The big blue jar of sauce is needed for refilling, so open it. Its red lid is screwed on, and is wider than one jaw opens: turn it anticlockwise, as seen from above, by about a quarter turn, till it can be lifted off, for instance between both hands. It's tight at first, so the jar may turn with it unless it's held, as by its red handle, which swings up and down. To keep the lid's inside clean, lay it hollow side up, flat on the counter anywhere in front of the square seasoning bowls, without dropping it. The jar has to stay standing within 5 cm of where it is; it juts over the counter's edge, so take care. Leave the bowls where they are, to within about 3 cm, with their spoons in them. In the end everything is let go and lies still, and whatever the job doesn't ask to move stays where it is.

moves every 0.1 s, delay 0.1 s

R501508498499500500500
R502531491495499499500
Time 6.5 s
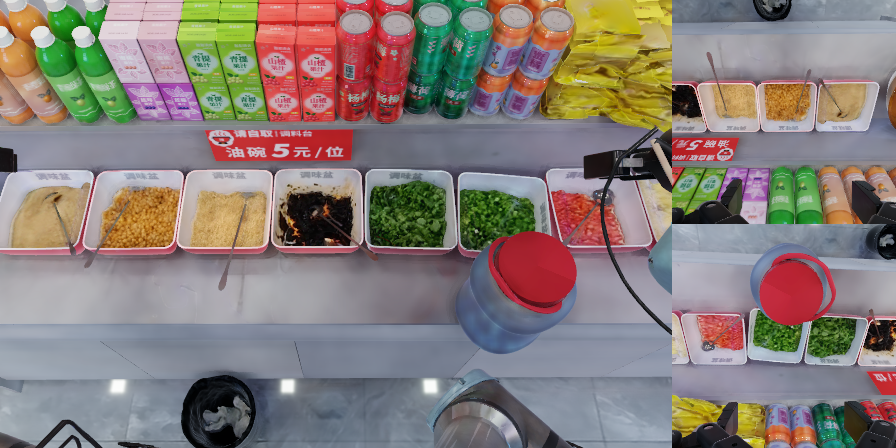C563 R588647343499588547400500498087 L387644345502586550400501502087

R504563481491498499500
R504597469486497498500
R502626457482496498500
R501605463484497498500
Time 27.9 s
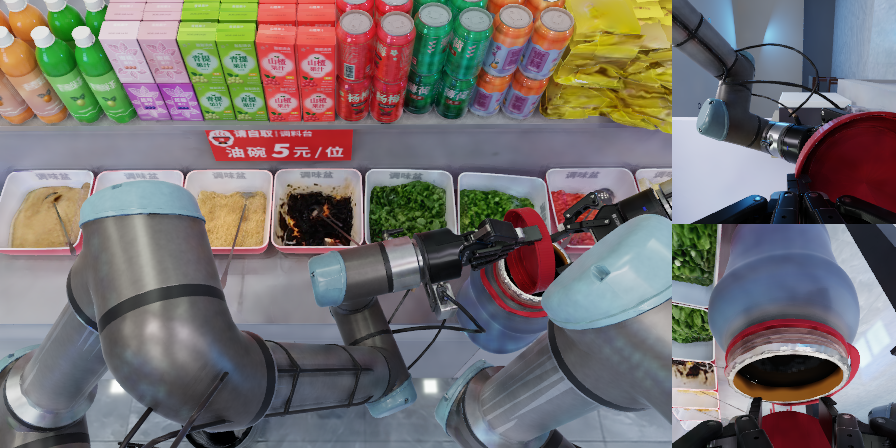C563 R587706339424564484520500402051 L571677336598496521504600501002

L500502501
hold
hold
hold
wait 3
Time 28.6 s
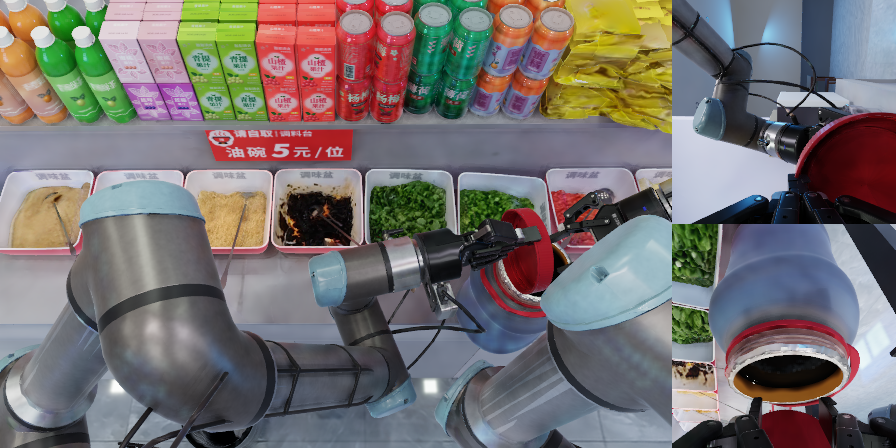C563 R587706339425564484520500402051 L572678336598497521503600500001

R501499500500500500537 L495497500501502505498
R504497501500500500537 L490494500501503510498
R506495501500500500537 L485492499501504515498
R506495501500500500537 L486492499501504513498
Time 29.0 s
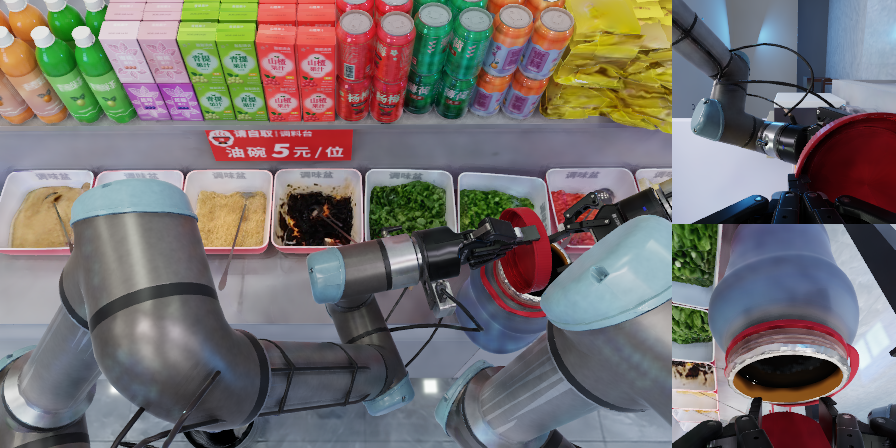C563 R587706339425564484521500402058 L571677336598500520500600501001

R507494502500500500522 L484493498501504516498
R508493502500500500507 L482494498501505517498
R509493502 L481495498501505518498
R510492502 L479495498501506520498
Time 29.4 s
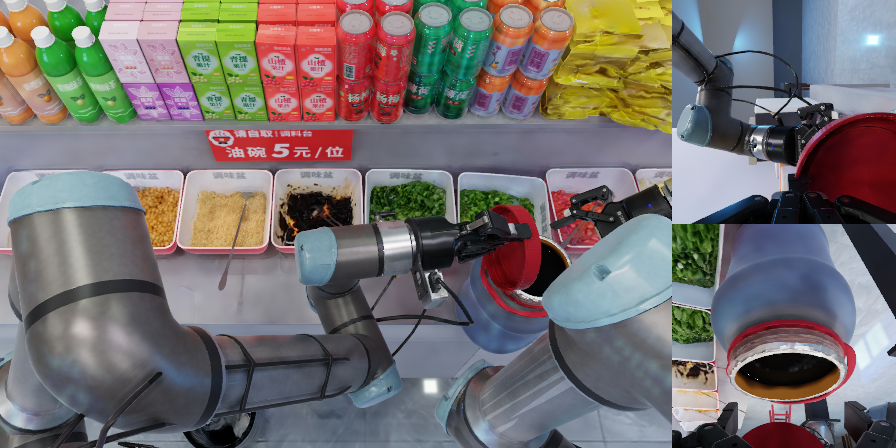C563 R588704339425564484521500402087 L567675336598513517487599502001

R510492502 L477496498501506522498
R510492502 L478496498501506521498
R510492502 L477497497501506522498
R511492503 L476498496501506522498
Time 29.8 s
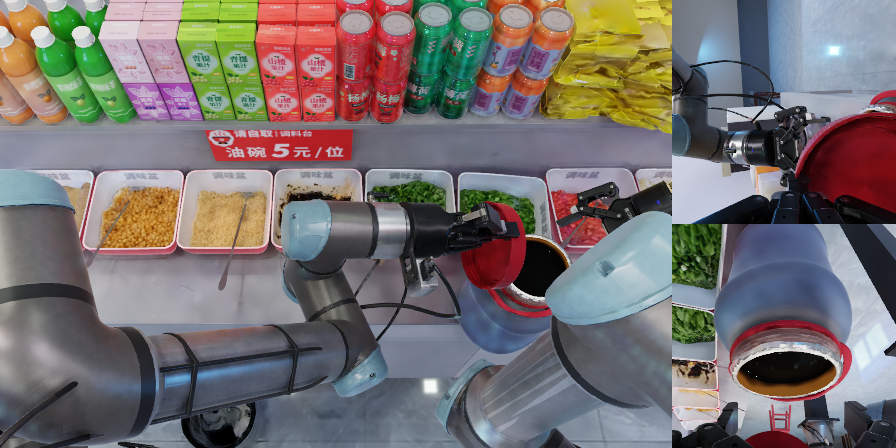C563 R591702339425564484521500402087 L562674335595529513470595504001

R510492502 L478498496501506521498
R510492503 L477498496502506522498
R511492502 L477498496502506522498
R510492502 L479498497502506520498
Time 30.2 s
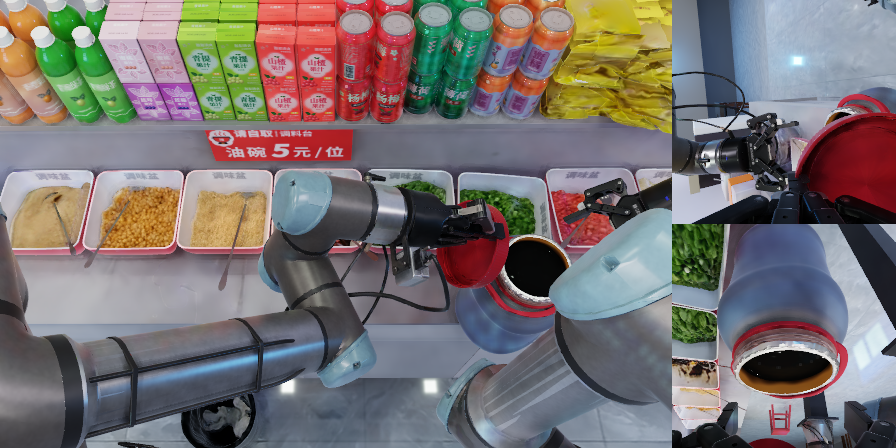C563 R593700340425564484521500402087 L557674335588546509453588507001

R510492502 L478498496501506521498
R511492503 L477498496501506522498
R510493502 L479498496501506520498
R510492503 L478498496501506522498
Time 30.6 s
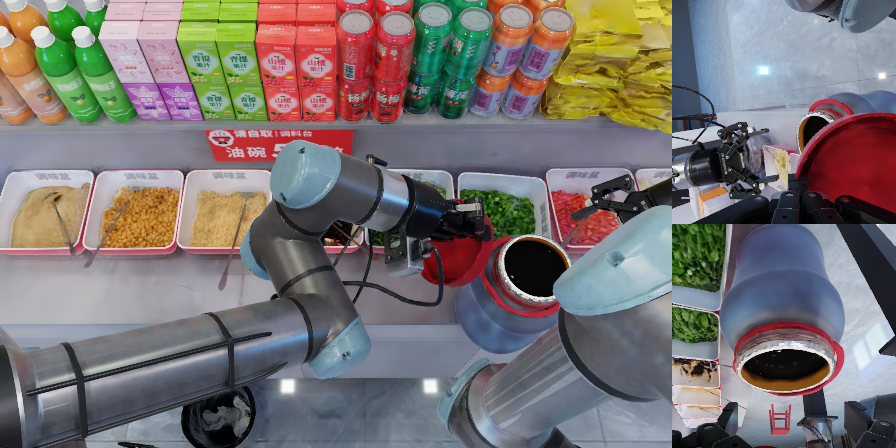C563 R595698340425564484521500402087 L551674334579561505439578511001

R511492502 L477498495502506523498
R510492502 L479499496502505521498
R511492502 L478499495502506522498
R511491503 L478499494502506523498
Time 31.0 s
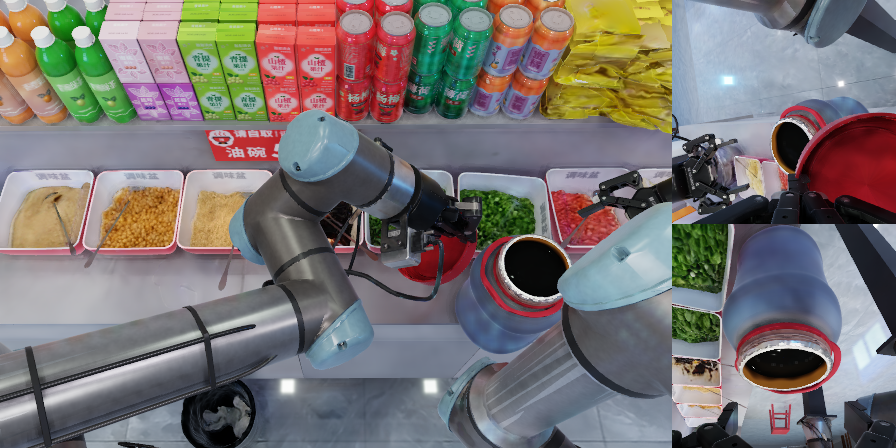C563 R597696341425564484521500402087 L546674333567574503426566515001

R510492502 L481499494501506520498
R510492502 L481499494501506521498
R510493502 L481499494501506520498
R510493502 L481499494501506520498
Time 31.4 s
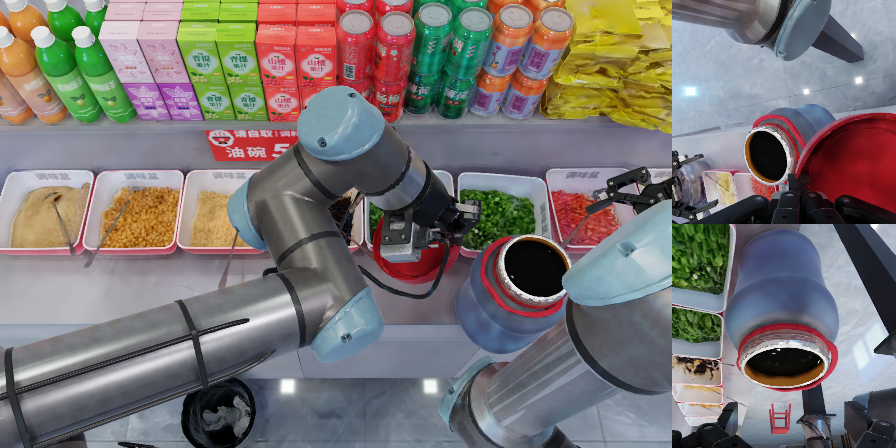C563 R600694341425564484521500402087 L541674332553585500416552519001

R507495502 L486499495501504515498
R507495502 L487499495501504515498
R507495502 L488500495501504514498
R507495502 L488500495501504515498
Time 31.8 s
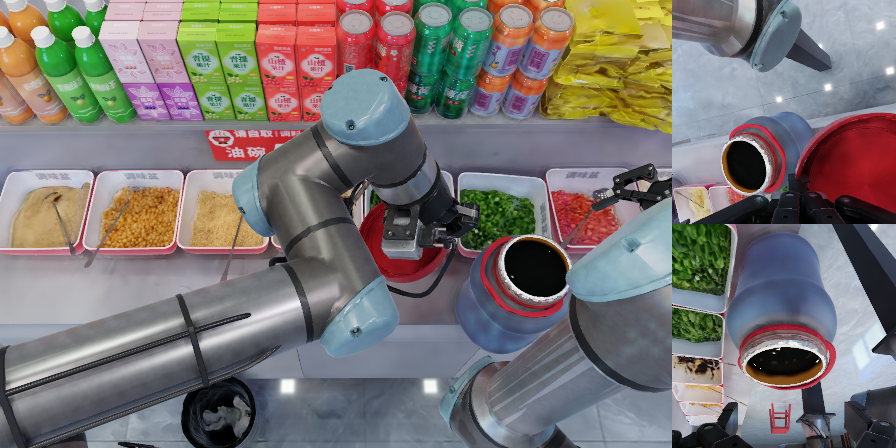C563 R601693342425564484521500402087 L537674331540592499411539523001

R507495502 L488500495501504514498
R506496501 L491500496501504512498
R506496501 L492500496501503511499
R505496501 L492501496501503510499
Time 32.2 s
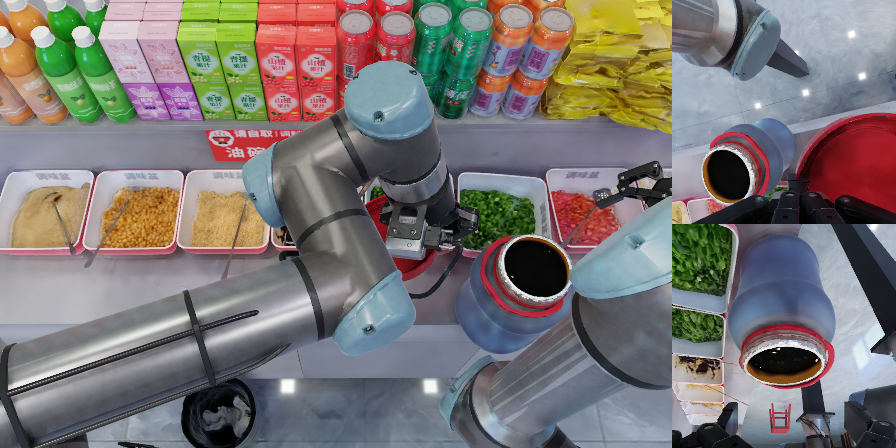C563 R603692342425564484521500402087 L534674330529596499408529526001

R505496501 L493501496501503510498
R505496501 L493501497501503510499
R505496501 L493501497501503510499
R505497501 L494500497501503509499
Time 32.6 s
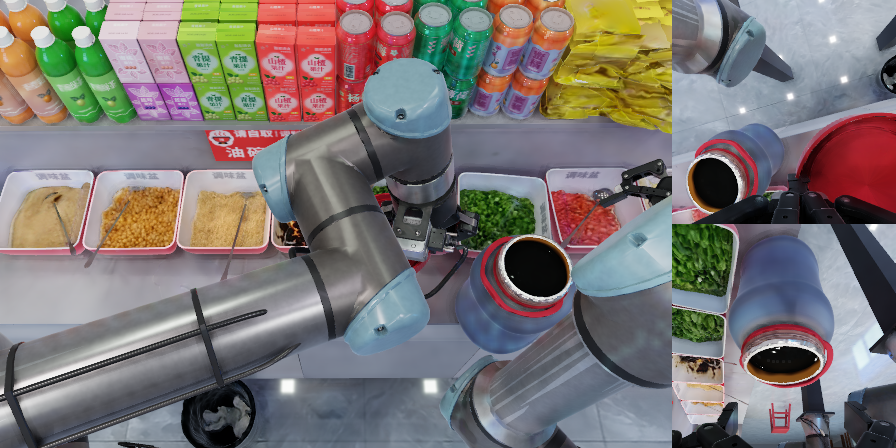C563 R604691342425564484521500402087 L532674329521598499406521528001

R505497501 L495500497501502508499
R504498501 L496500497500502506498
R503498501 L497500498500502506499
R503498501 L497501498500502506499
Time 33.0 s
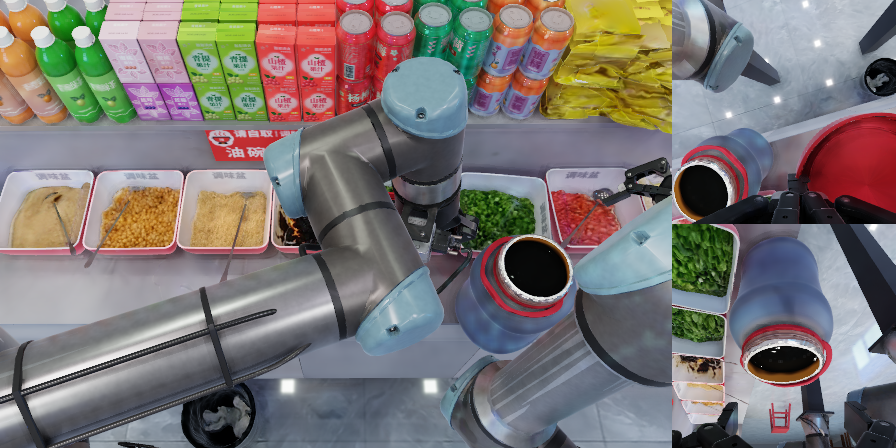C563 R605690342425564484521500402087 L530674328515599499406514530001

R503498501 L497501498501502506499
R503498501 L497501498501502506498
R504498501 L497501497501501506499
R504498501 L497500497501501506499
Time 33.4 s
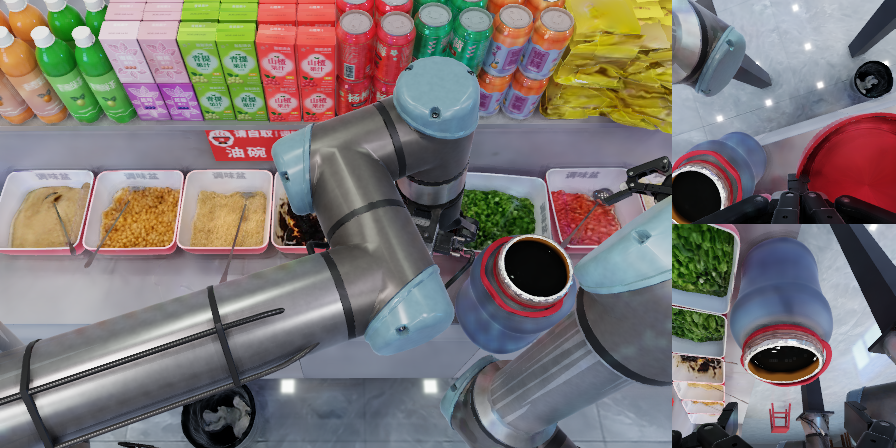C563 R605690343425564484521500402087 L529674328510600499406509532001

R504498501 L498500497500501506499
R504498501 L498500497500502506499
R503498501 L498500498500502506499
R503498501 L497501498500502506499
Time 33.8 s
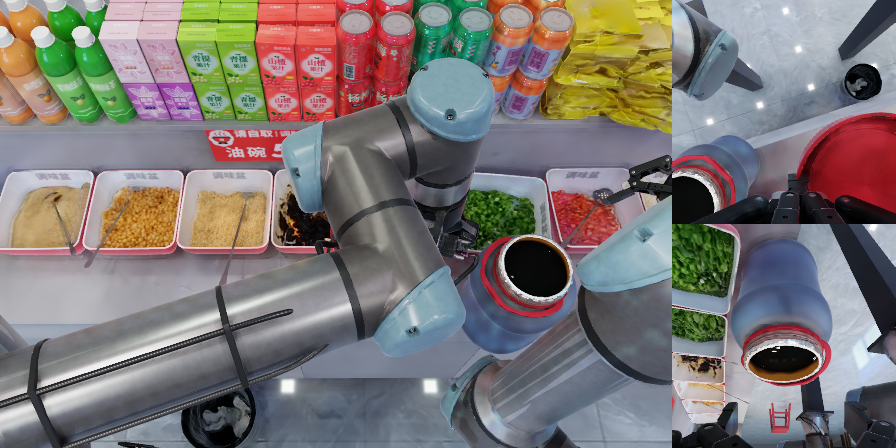C563 R606689343425564484521500402087 L528674327505600500406505532001

R503498500 L497501498501502506499
R503499500 L498501498501501504499
R502499500
hold
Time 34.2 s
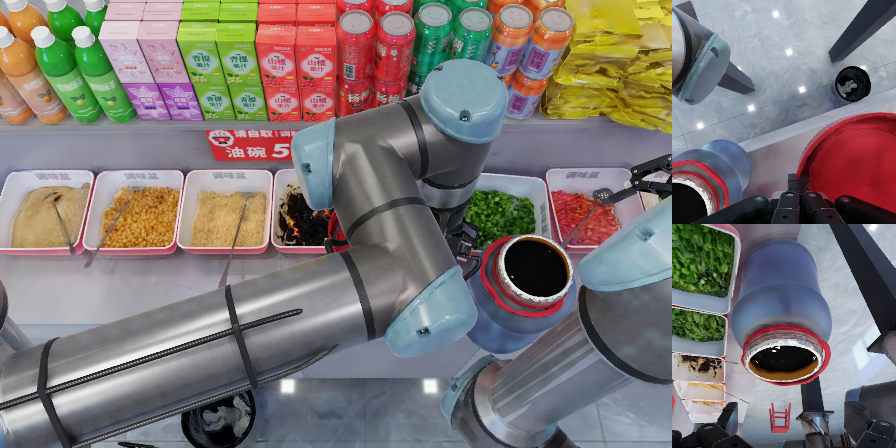C563 R606689343425564484521500402087 L527674327500600500406500534001

hold
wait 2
L502505501
L503519506
L504541513
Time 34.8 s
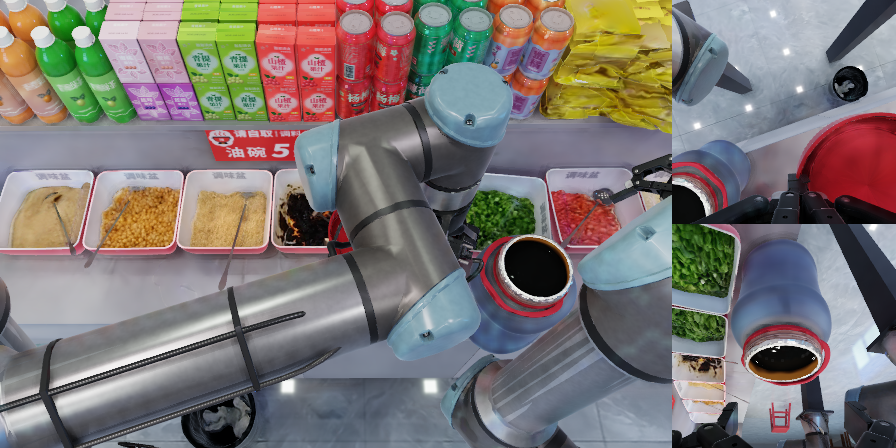C563 R607688343425564484521500402087 L528674327499600501406499534001

L502568520
L498595527
L490618532
L490597526
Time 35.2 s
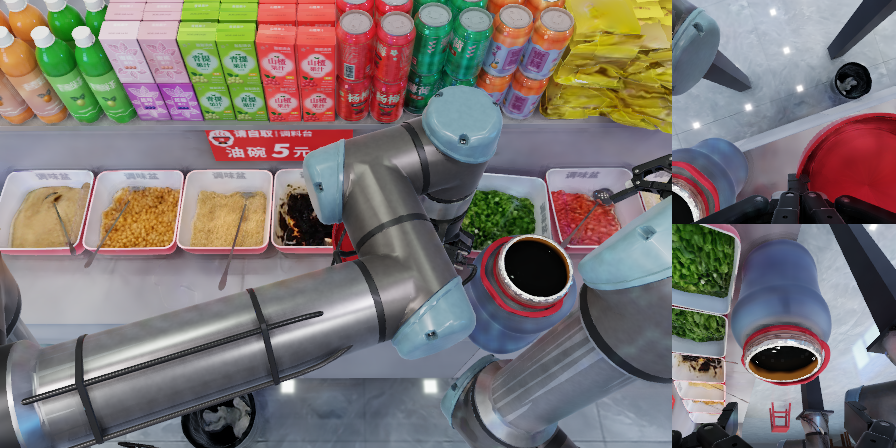C563 R607688343425564484521500402087 L529688331499600501406499534001

L480609526
L469619524
L472596519
L460607517
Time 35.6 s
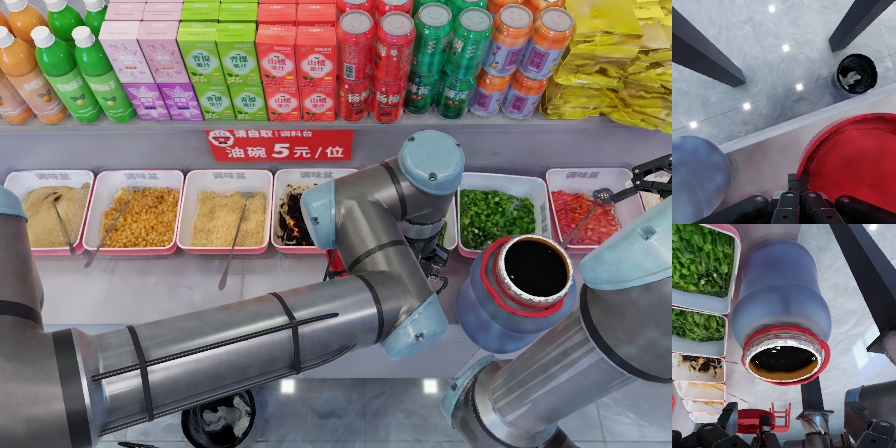C563 R607688343425564484521500402087 L525714337499600501406499534001

L449612514
L436619510
L446594506
L440589502
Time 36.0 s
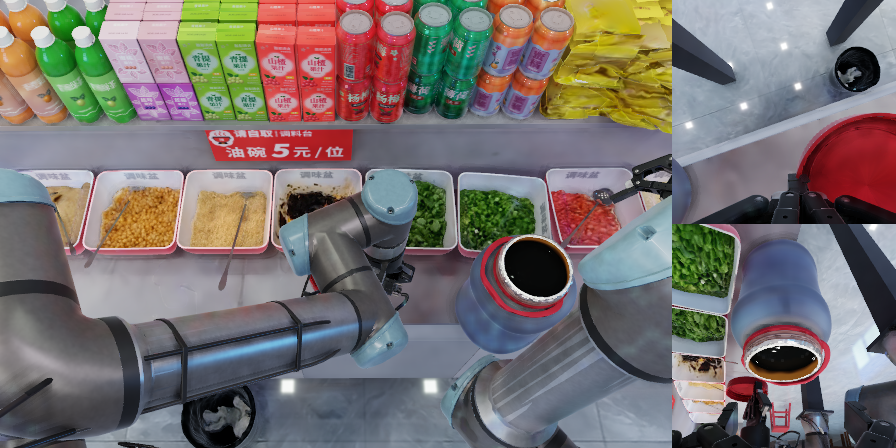C563 R607688343425564484521500402087 L514741341499600501406499534001

L438580498
L436574495
L440564494
L452548494
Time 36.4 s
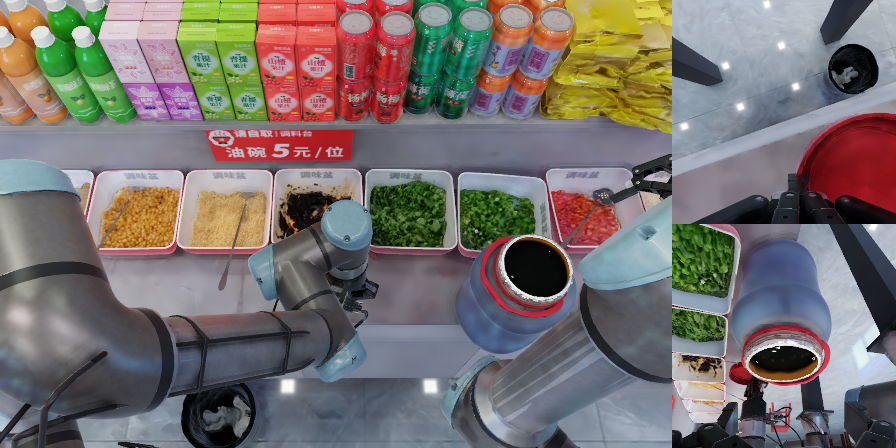C563 R607688343425564484521500402087 L500761341499600501406499534001

L467531496
L480517497
L489509499
L494504499
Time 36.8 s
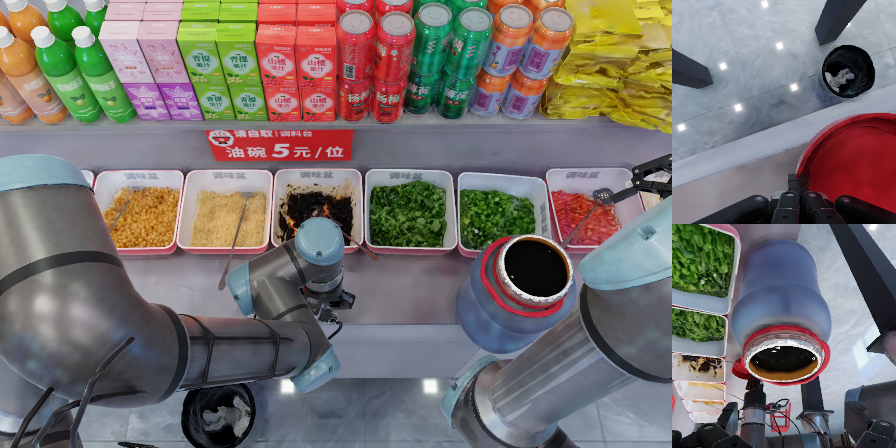C563 R607688343425564484521500402087 L491770340499600501406499534001

L496502500
L497501500
hold
hold
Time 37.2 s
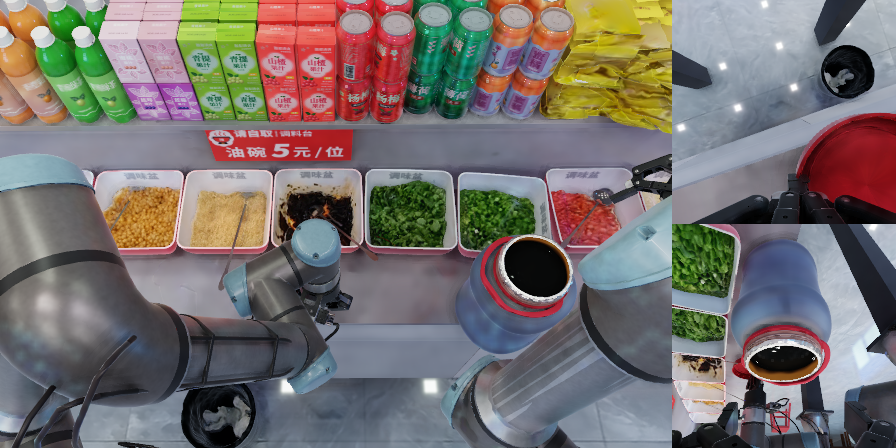C563 R607688343425564484521500402087 L490771339499600501406499534001

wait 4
L501501502
L501503504
L501505506
L501506507
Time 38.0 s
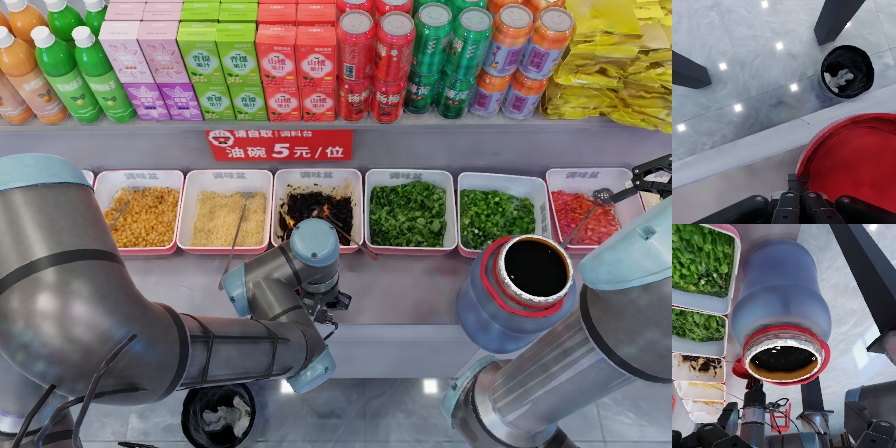C563 R607688343425564484521500402087 L490771340500600500406499534001

L501506507
L501506506
L501506506
L501506505
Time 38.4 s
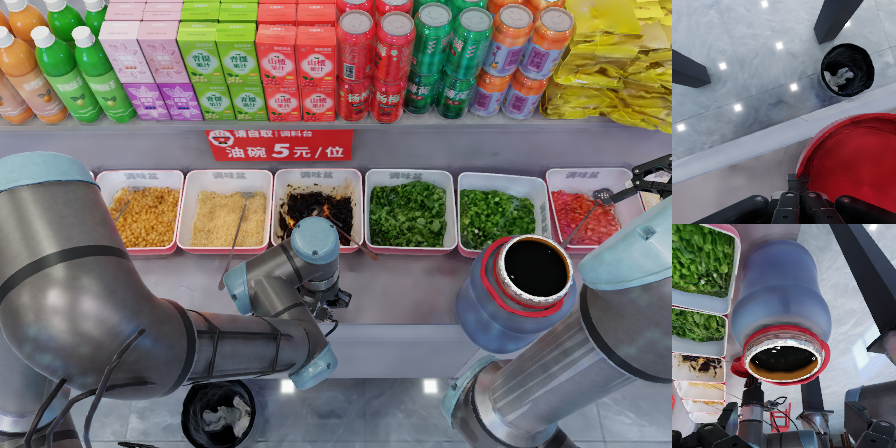C563 R607688343425564484521500402087 L490772341500600500406499534001

L501506505
L501505505
L501505504
L501504504
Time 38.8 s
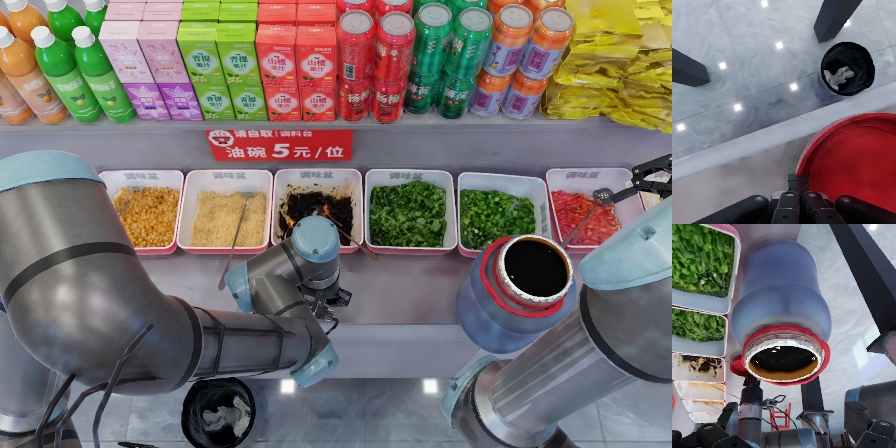C563 R607688343425564484521500402087 L490774342500600500406499534001

L500504503
L500503503
L500503503
L500503503
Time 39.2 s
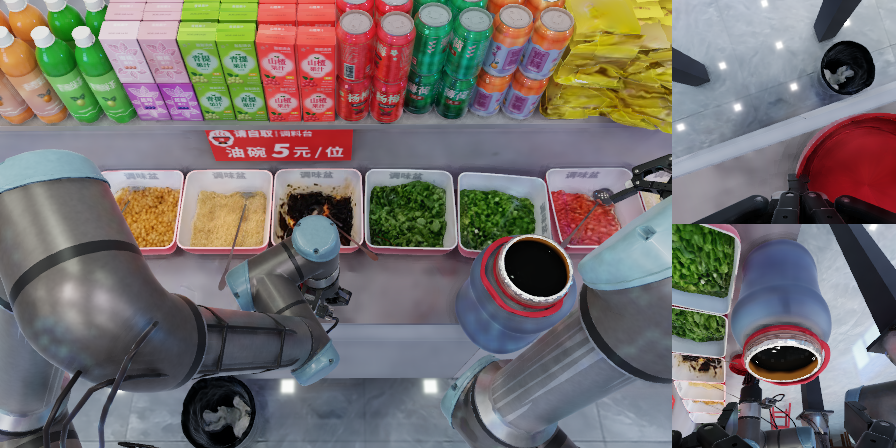C563 R607688343425564484521500402087 L490775343500600500406499534001

L501504503
L501504503
L501504502
L501504502
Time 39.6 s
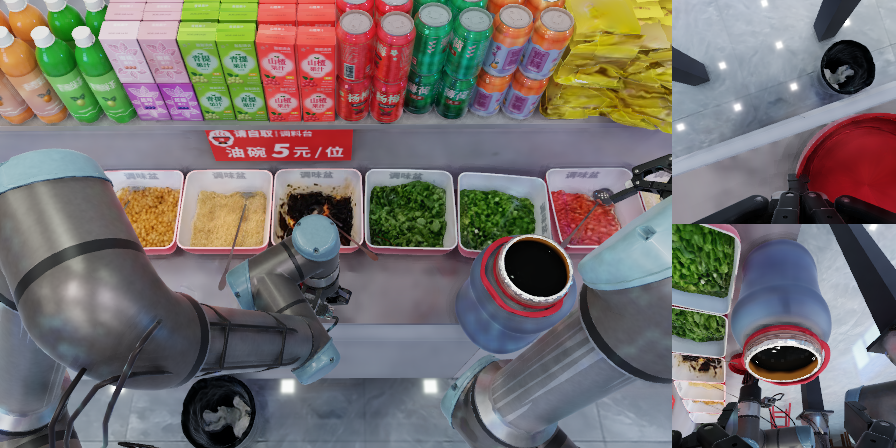C563 R607688343425564484521500402087 L490775344500600500406499534001

L500504502
L500504501
L500503501
hold
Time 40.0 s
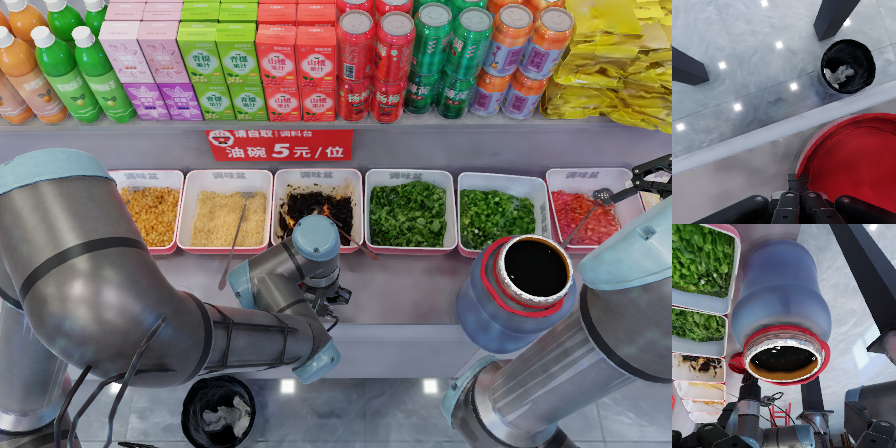C563 R607688343425564484521500402087 L490776344500600500406499534001

hold
hold
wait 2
L501500500500500500523
L500500500500500500523
